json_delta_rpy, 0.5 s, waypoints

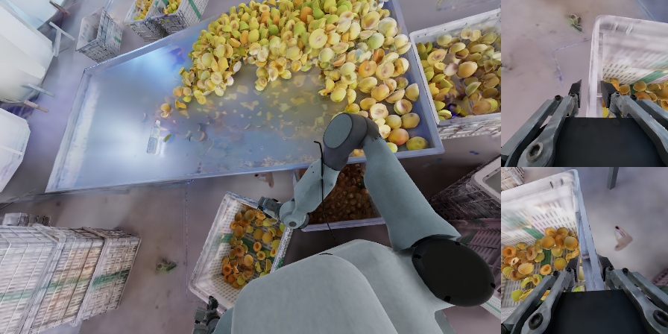R 354 178 241, 41 48 -77, 66 -74 -11, 32. L 45 612 239, 45 49 -75, 79 -61 7, 31. Camera 129 -65 1234, 41 21 -89, -34 -87 -36

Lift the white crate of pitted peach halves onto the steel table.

{"right": {"position": {"x": 37.6, "y": 35.5, "z": -8.8}}, "left": {"position": {"x": 13.1, "y": 7.0, "z": -5.1}, "rotation": {"roll": 0.1, "pitch": -0.7, "yaw": -0.2}, "grip": 0.31}}
